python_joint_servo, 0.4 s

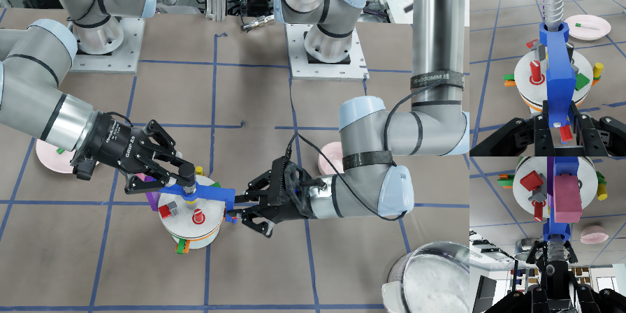R joints 88 -73 101 -128 -35 -261, 605 -45 270, 12 82 -56, -99 13 -1, 28. L joints -88 -122 -91 -73 38 -250, 617 52 151, -13 -79 -60, -99 17 -1, 27. Camera 876 14 801, -50 5 -86, 1 100 5
right.servo_j([1.532, -1.280, 1.771, -2.230, -0.611, -4.560])
right.gripper.move(0.028)
left.servo_j([-1.538, -2.127, -1.584, -1.271, 0.671, -4.358])
left.gripper.move(0.027)

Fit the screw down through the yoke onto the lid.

right.servo_j([1.532, -1.272, 1.783, -2.245, -0.610, -4.562])
right.gripper.move(0.000)
left.gripper.move(0.000)
